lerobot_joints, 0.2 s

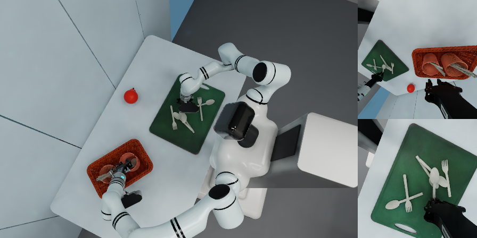R joints 37 99 -130 -82 -136 -79 118, 292 -200 46, 3 -4 -100, 93 36 1, 8. L joints -48 -54 156 70 35 38 53, 422 237 199, 29 -47 -84, 63 75 -20, 27. Camera 138 242 1312, 11 -26 -96, -92 -39 0
{"right_j1.pos": 37.2, "right_j2.pos": 98.6, "right_j3.pos": -130.4, "right_j4.pos": -81.9, "right_j5.pos": -136.0, "right_j6.pos": -79.1, "right_j7.pos": 117.9, "right_grip.pos": 14, "left_j1.pos": -47.5, "left_j2.pos": -54.3, "left_j3.pos": 155.7, "left_j4.pos": 69.9, "left_j5.pos": 34.9, "left_j6.pos": 38.5, "left_j7.pos": 52.7, "left_grip.pos": 44}

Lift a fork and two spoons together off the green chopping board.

{"right_j1.pos": 35.7, "right_j2.pos": 102.5, "right_j3.pos": -131.1, "right_j4.pos": -86.1, "right_j5.pos": -140.0, "right_j6.pos": -82.3, "right_j7.pos": 128.2, "right_grip.pos": 0, "left_j1.pos": -49.6, "left_j2.pos": -49.3, "left_j3.pos": 156.8, "left_j4.pos": 77.2, "left_j5.pos": 35.4, "left_j6.pos": 36.2, "left_j7.pos": 48.1, "left_grip.pos": 46}
